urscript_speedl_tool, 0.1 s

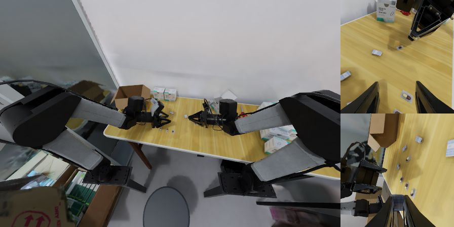R 100 458 359, -89 30 35, 37 91 16, 15. L -33 461 362, 91 37 20, 28 -19 -94, 46. Camera 553, -3 76 65, 100 4 0

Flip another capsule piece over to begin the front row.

speedl(in_tool([-0.006, -0.059, 0.079, 0.37, -0.52, 0.59]), a=5) # right
rq_move(235) # right
speedl(in_tool([0.030, 0.012, 0.066, -0.68, 0.53, 0.31]), a=5) # left
rq_move(131) # left
